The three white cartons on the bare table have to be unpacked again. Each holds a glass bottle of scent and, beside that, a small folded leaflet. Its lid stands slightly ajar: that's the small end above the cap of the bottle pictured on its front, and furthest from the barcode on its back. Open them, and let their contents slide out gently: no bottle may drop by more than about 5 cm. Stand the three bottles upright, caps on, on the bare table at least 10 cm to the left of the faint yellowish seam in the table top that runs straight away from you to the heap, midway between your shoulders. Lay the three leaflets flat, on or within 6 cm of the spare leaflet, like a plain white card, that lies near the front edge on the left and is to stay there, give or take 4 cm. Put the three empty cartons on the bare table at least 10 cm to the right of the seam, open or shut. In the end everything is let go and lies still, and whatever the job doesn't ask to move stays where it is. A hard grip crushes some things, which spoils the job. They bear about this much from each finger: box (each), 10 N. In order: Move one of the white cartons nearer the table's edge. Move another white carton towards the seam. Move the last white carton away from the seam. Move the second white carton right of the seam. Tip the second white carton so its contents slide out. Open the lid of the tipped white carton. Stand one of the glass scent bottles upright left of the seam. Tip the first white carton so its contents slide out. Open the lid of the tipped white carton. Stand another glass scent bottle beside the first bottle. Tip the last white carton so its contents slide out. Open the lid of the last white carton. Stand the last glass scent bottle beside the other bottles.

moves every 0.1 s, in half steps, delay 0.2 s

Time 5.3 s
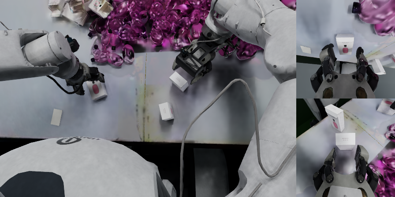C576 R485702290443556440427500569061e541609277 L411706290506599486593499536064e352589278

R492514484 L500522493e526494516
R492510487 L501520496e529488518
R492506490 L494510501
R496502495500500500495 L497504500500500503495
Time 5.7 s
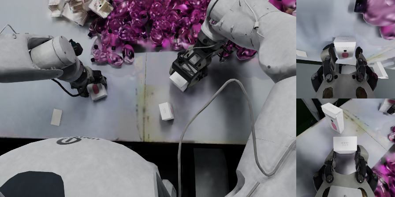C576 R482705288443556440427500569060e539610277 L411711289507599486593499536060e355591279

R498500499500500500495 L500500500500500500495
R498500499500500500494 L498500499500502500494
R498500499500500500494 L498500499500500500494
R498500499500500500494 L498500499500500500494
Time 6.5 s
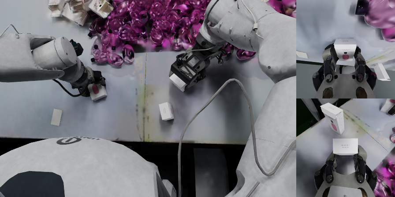C576 R481705286443556440427500569051e539610277 L411712289506599486594499535051e357590280

L500500500500500500507
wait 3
R500488500 L500488500
R500476500 L498476499
R499480502 L502480501e505476503
R499490504 L503492502e510484507
R499498502
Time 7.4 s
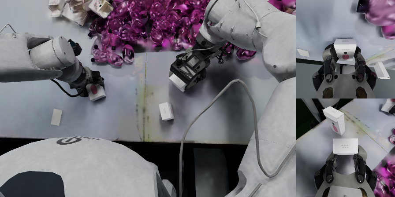C576 R481703286444557440427500569051e541608277 L410710288506599486593499535050e356589280

hold
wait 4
R521494498511498491500 L518490503512510494500
R541490494525496481500 L534480504524520487500
R548484495531496477500 L540474499526524484500
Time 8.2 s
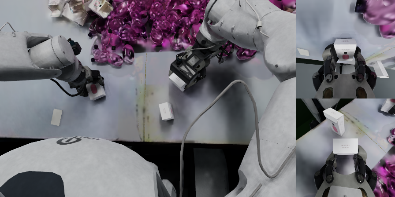C576 R482703286445558441427500568051e542606277 L411709289506599488594498534050e357586280

R543484494529496479500 L540476499525524486500
R541490494529496479500 L540480499525524486500
R542494493531496477500e536444477 L542484500526524484500
R540494492531494477500e528446478 L541486497526522484500
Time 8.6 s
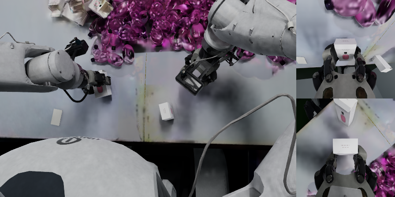C576 R492702286458578454425498566051e554596272 L420704290516599505597483515050e355584279

R543496491531494477500 L541488497525522486500
R543498491531496477500 L542490496525524486500
R542500488529496476500 L544492497525524486500
R540502489528496478500e515472482 L543492494525524486500
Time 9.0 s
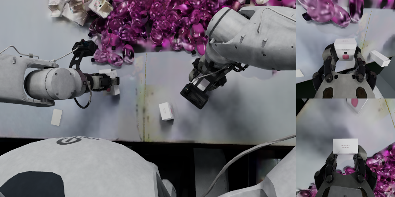C576 R501702285474593473422496563051e560587267 L429701291530593521595471494050e355585279

R541504490529496479500e509474487 L544494497525524486500e502524501
R544506489531494477500 L543496494525522486500e504530501
R540506489529496476500 L544498497526522484500
R535508488528496478500 L545500495525524486500
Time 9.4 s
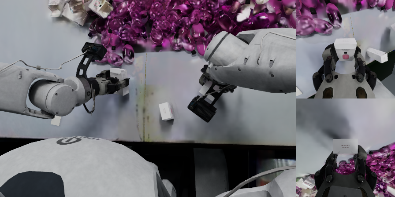C576 R510703284491599495420496560051e564583263 L438699292544584533589465471050e357588280

R532510489528496478500 L543502498525522486500
R533512484528496478500 L544500499525524486500
R530512485528494478500 L543502498525524486500
R529514484526494477500 L543502501526522487500e518536503
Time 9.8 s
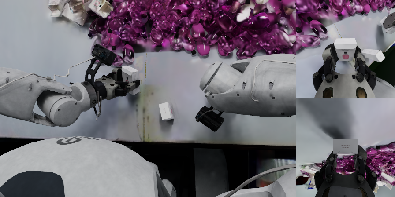C576 R518704284508598518418496557051e566585261 L448697292560570539577463449050e360593281

R526514487526496477500 L542504500526522487500e517540500
R521516488528496478500 L543504501526522484500
R516518487529494476500 L543504501526524484500
R508524486515496486500 L540508499526522487500
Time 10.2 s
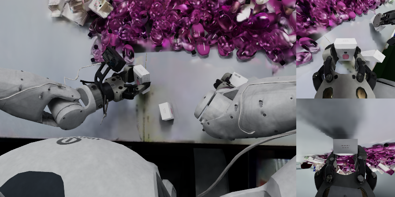C576 R525706284523589540416498554051e563593264 L458696292574555540563467429050e365599282

R499530487 L542506500526522487500
R500516500500500500516 L542508500526524487500
R499504502500500500516 L540508502528524485500
R497500500500500500510 L536512501528522485500e526544491
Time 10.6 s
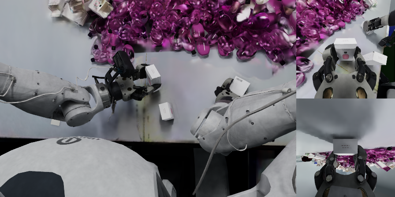C576 R526710282530582548415500553051e559601267 L466696292584540536548475416050e371604283

L534514500526522487500e526546487
R500472500494504508500 L534514504528522485500
R500444500488506516500 L537512504529522484500
R495436507488510521500 L519522501516512492500
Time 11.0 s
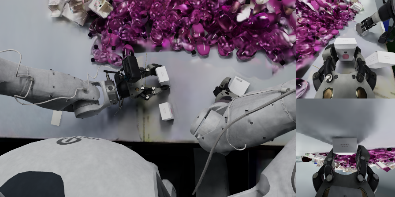C576 R526711282530583548415500553066e559601267 L473698292593524527530489405050e377612282

R490446510487512522500 L503530500
R482462512484514526500 L498518499499500502516
R478474514484514530500 L500506497500500500516
R477480515484514530500 L500502500500500500511
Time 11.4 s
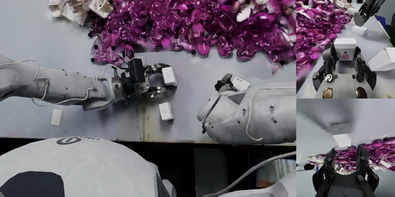C576 R524701282520591536419495558066e568588259 L478701293597514520520499402050e383620279

R479480519483516527500
R476482517482516529500 L482496495
R475482519482514529500 L463490491
R477482515480514528500 L451490493
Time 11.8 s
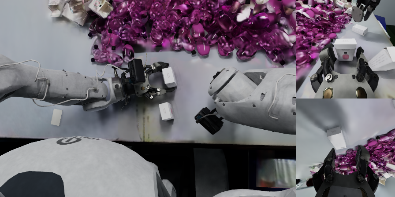C576 R518697283499598519428486568066e574582250 L478701292597514520520499402066e382620279

R477482518483514527500 L451488493
R476486517483514527500 L456488489e453486497
R472488515480514528500 L458490487e455488495
R472492515480514528500 L466488486500498503500
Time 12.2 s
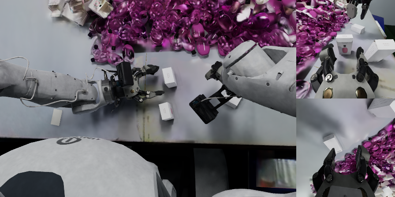C576 R512693285479598505439483577066e575582246 L469699289597515519520499402066e377617280

R471496514480514528500 L471488479
R469498513480514528500 L479490471499500509500
R466500513480514528500 L484494464498498513500
R464504513480514528500 L493490458496500512500
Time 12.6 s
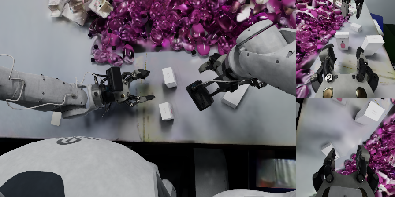C576 R505691287459591494451483586066e575583248 L463697285597517520520499402066e370614280

R462506512479514529500 L494492457496500512500
R460508511479514529500 L497492456498498513500e481484499
R460512511479514527500 L499492453498498513500e480488498
R477510506488508514500 L501490474498498506500
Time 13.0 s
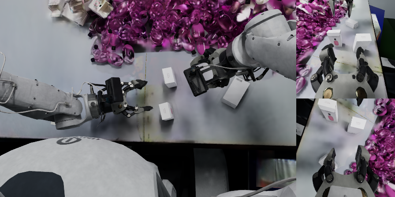C576 R497691290439578487464487592066e572586253 L461696277594527519520500402066e368609281

R481510506491506513500 L502490480499500504500
R473504508487508518500 L499494477500500507500
R475508507487508518500 L499494470497500508500
R486506502493504510500 L500498483
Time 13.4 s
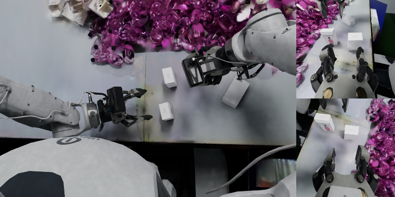C576 R491691292427567484471492596066e569591258 L461695270592533520521500402066e366607281

R489508502494504505500 L499498487499500504500
R485504504493504510500 L499500487
R486504502493504510500 L500498486499500504500
R489504502495504507500 L499500487
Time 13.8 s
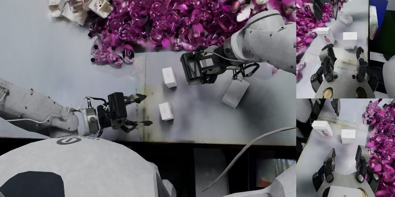C576 R487692293421559483476496597066e566594261 L461694266591536519521499402066e366606281

R488502504495502507500 L499498487500500503500
R488502504494502508500 L499498487499500504500
R488504504494504508500 L499498487
R493504500 L499498494e492502497
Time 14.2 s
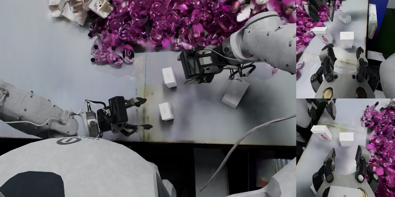C576 R485692293417554483478498598066e565597262 L461694264590539519521499402066e367606281

R498504499
hold
hold
hold
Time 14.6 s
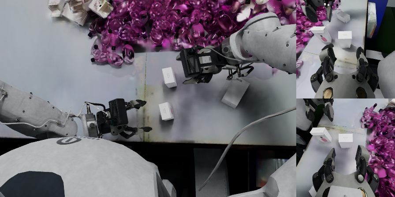C576 R484693294416551483480500598066e564599263 L461694262590540519521500402066e366606281

hold
R490516498 L514514505
R482532495 L526530508
R477538491498498499495 L535538510
R476536493498500499495 L535536510
R473530493500500500495 L535530510499500502495
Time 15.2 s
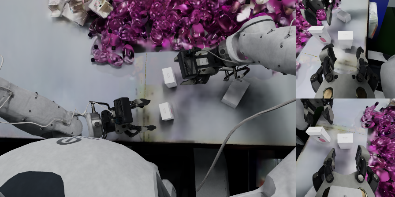C576 R481697293416551483479500598065e562601264 L464697264590540519521500402066e369609281

R475526490 L533522509499500502495
R480520493 L528512505500500500495
R483516496 L524510504e509518494
R485512497 L519510504e505516493
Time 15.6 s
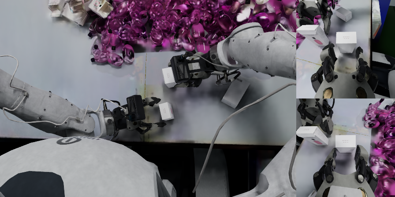C576 R476702292416551482479500598060e558605267 L471703265589541519521499402061e374614280

R485510497 L517508504
R491506499 L510506502
R498504499498500499495 L506502499500500500495
R502502501500500497495 L503500500500500500495
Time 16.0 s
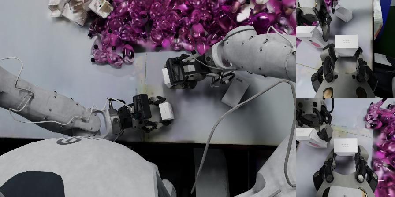C576 R473704291416551482479500598060e556607268 L474705266589541519521499402060e375616280

R500502500501500498494e506504495 L503500500500500500494
R500500500500500500494e505506493 L502500501500500500494
R501500498499500502494 L502500501500500500494
L500500500500500500495
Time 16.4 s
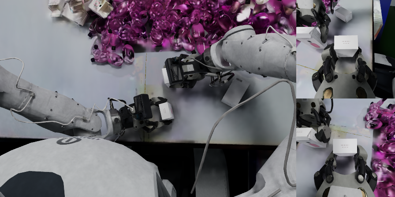C576 R473705292416551482479500598053e556608268 L474705266589541519521499402053e375617280

hold
hold
hold
hold
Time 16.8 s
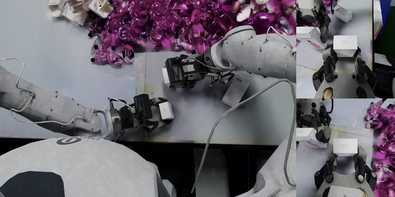C576 R473705291416551482479500598051e556608267 L474705266589541519521499402050e375617280

hold
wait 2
R500488500 L500488500
R500476500 L500476500
R499480502 L499482502
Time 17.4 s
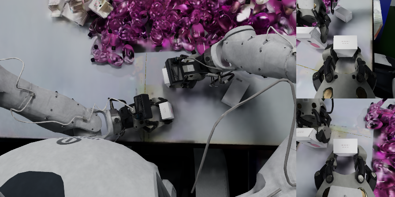C576 R473705291416551482479500598051e557608267 L474705266589541519521499402050e375617280

R499492502 L499492504
hold
hold
R512494496506496487500 L483496510487492501500
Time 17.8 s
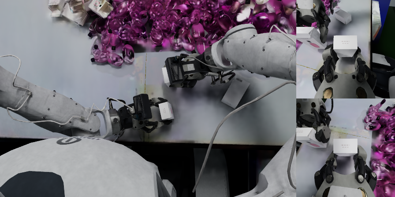C576 R473702291416551482479500598051e558606267 L475702266589541519521499402050e374614280

R523490494513492475500 L466494517472486502500
R528486495517490473500 L459490523466484500500
R526486494518488474500 L461488524466484500500
R526492494517488473500 L461490524467482501500
R525494496517490473500 L462490522467482501500e445482484
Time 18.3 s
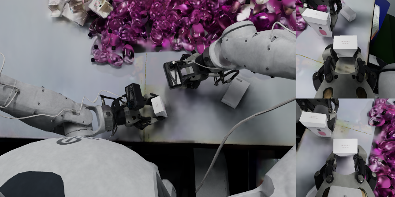C576 R477701290425564483474496597051e561600265 L469701268588545518529483406050e368612280

R525496496518490471500e514478488 L465492519468482500500e448486480
R525498493517488473500e512482489 L468492521470480501500
R519496494517488475500 L470496518469480503500
R521498495518490474500 L471494516470480501500
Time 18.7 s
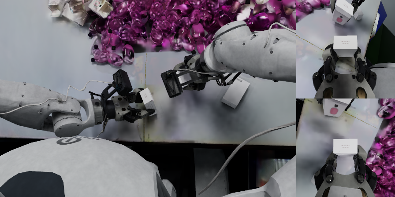C576 R484701289445582487464490593051e564593264 L460700273584551518542459419050e357607277

R521500495517490473500 L471496516470480501500
R519502494515488472500 L471496516468480500500
R513504495517488473500 L472496519470478501500e461494475
R515504493517488473500 L470496518469478503500e462494474
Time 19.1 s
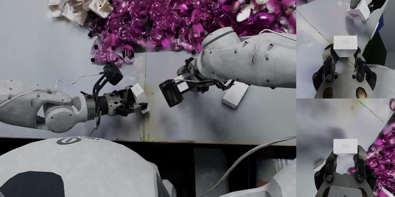C576 R489702288464593495455487588051e564589264 L454700276580557517554442439050e351605274

R513504492515488472500 L475496514468480500500
R512506494515488472500 L475496514470480501500
R509506494515488472500e471510524 L477498515472478502500
R509508494515488472500e468516524 L481496513472476502500
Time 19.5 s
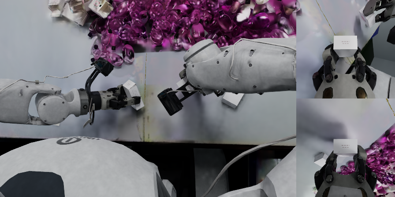C576 R493703288485599505445487583051e559588268 L448700278577562515563431463050e345603270

R503508492516488474500 L486498510472476502500
R502508494516488474500 L488498511474476502500
R502508494514488473500 L490498508474476502500e484508481
R503510492515488472500 L490500503473474503500e484510481
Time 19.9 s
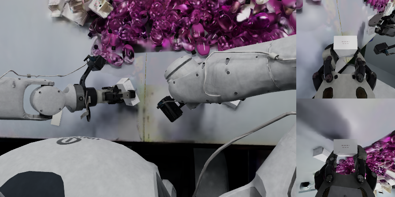C576 R496704288505598517437490577051e551590274 L444701281573567514568428490050e342602267

R502512494515488472500 L492500504473474503500
R502514494514488470500 L493500503472476502500
R500516497515488472500 L492502504472476502500
R498518496515488472500 L491502506473474503500
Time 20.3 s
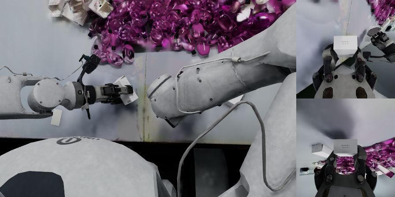C576 R497706287523593529429495571051e539594280 L442701282568572513569430518050e340603265

R499524494509494484500 L491502506475474504500
R498528496e451502510 L494502505475474504500
R503518500500500500516e458482512 L495502504475472504500
R501502506501498498516 L495502504478472504500e493516485
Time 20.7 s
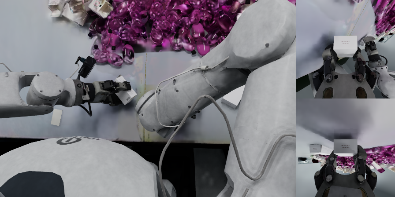C576 R497709287535586538425500566051e528601283 L440702283565576511566437542050e339603264

R502498504501500498510 L496502502478472504500e493518485
L497504500477470506500
R500498503490500508500e502462504 L497504500479470505500
R502494504480500518500e528444498 L499502502478472504500
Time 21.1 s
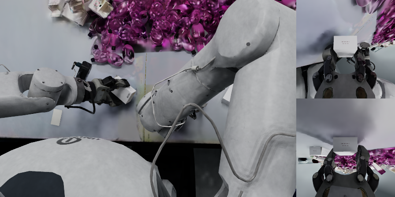C576 R497711287535586538425501566066e523598285 L438703283559580510555451568050e338606262

R503488510478500521500 L500502500478472504500
R505490503477500523500 L499504504479472505500
R502492501476500524500 L500506500478472504500
R503494502474502523500 L499506502478470504500
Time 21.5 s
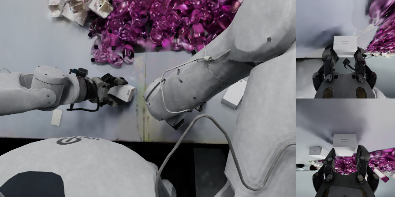C576 R497711286523594525425501566066e529590284 L438704284553584509540466585050e339607262

R502494504474502523500 L500508503479468505500
R504494505475502522500 L500508503481470506500
R504496505475502522500 L502510501481470506500e507526493
R502498504477502523500e545506478 L500512503483468507500e507528493
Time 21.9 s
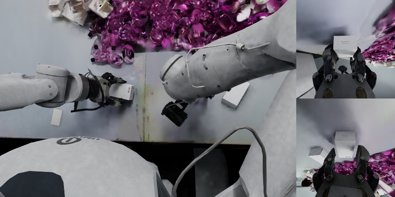C576 R496709285505600505424501565066e541584279 L437705284548587506520483597050e340610262

R502500504475504522500e538512480 L503514500481468506500
R499502502474504523500 L503512500481468506500
R499502504476502524500 L503518502490482503500
R502502501474502523500 L503522500
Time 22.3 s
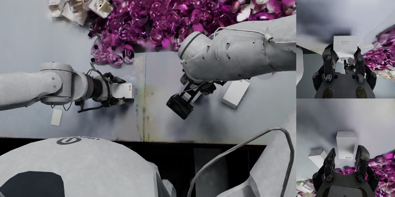C576 R496709285489598485424501565066e548585276 L437708284542591504497497600050e342614261

R502502501474502523500 L500516500500500500516
R504504501475500522500 L500508497500500500516
R504506501473500520500 L500502497500500500511
R501506498472502522500 L500502497
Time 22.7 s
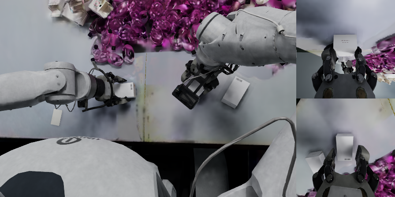C576 R495708285473591469424500565066e550587275 L437710284541591504492500600055e343616261

R503506500476502520500 L490482498
R504506501481500516500 L480466498
R500506500484500513500 L479462502
R501506498491500506500 L489476505
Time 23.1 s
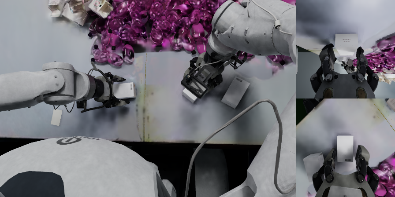C576 R495708284458578453425500566066e547594276 L437710283542591503492500600066e342615261

R502504497497500500495 L493480503
R500498497499500502495 L490480500
R498498499499500502495 L490480503
R500500497 L490482503
